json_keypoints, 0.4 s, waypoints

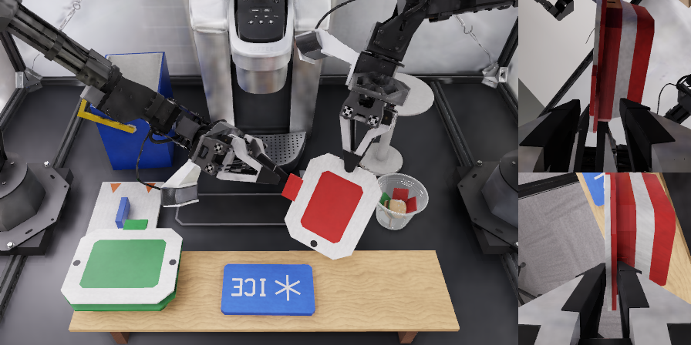R -101 -120 255, -49 31 -82, 73 -37 -58, 7. L -79 -20 211, -54 -84 -10, 68 -36 -64, 28. Camera -497 0 668, 68 1 -74, 0 -100 -1
{"right": {"points": [-42.6, -157.4, 352.8, -110.6, -115.0, 262.5, -91.1, -124.8, 247.2]}, "left": {"points": [-14.1, 80.2, 222.8, -62.4, -29.0, 195.9, -95.0, -11.5, 226.4]}}

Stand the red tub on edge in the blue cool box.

{"right": {"points": [-40.1, -157.2, 358.1, -106.3, -110.7, 268.9, -92.4, -118.5, 256.8]}, "left": {"points": [-14.2, 80.1, 222.8, -62.5, -29.0, 195.7, -95.4, -11.4, 226.5]}}
